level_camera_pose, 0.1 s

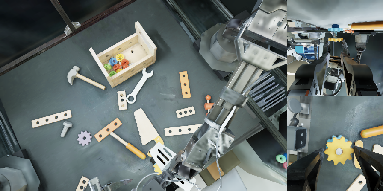R 55 652 -92, -26 94 -23, -69 -1 73, 53. L -46 634 -144, 88 17 44, -45 1 90, 22. Camera 713, -1 97 23, 100 1 0
R514663227474594477431499573053 L489658214588517544455501590022

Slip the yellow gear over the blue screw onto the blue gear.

R514667227475594478432498573038 L489658214588517544455501590023
